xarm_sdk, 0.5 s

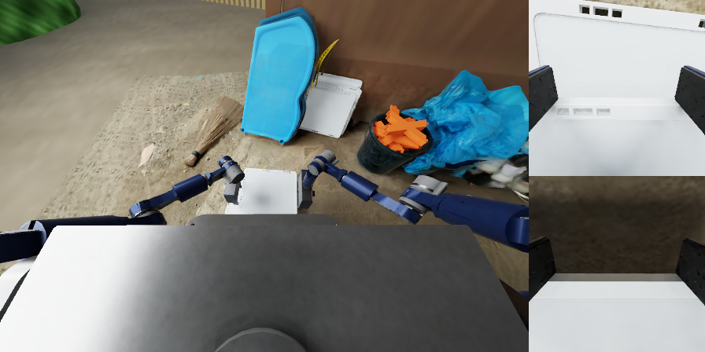R 430 -183 73, -1 0 -100, -100 9 1, 86. L 456 137 76, -1 0 -100, 100 -9 -1, 86. Base. Camera 119 -2 906, 47 0 -88, 0 -100 0
right.set_servo_cartesian([429.7, -182.5, 72.7, 179.3, -0.2, -94.9])
right.set_gripper_position(850)
left.set_servo_cartesian([455.6, 137.3, 76.3, -179.3, 0.3, 85.0])
left.set_gripper_position(850)
base.move(0.0, 0.0, 0.0)

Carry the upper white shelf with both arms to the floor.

right.set_servo_cartesian([429.8, -182.3, 72.9, 179.3, -0.1, -94.8])
left.set_servo_cartesian([456.0, 137.6, 77.4, -179.3, 0.4, 85.0])
base.move(-0.8, -24.0, 0.0)
